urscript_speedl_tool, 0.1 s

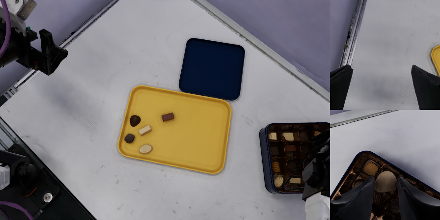R 415 667 104, 69 60 40, 51 -2 -86, 33. L -282 539 324, 44 51 73, 86 0 -52, 86. Camera 762, -2 96 28, 100 2 0

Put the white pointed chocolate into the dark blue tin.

speedl(in_tool([0.000, 0.000, 0.000, 0.00, 0.00, 0.00]), a=5) # right
rq_move(172) # right
speedl(in_tool([0.000, 0.000, 0.000, 0.00, 0.00, 0.00]), a=5) # left
rq_move(0) # left
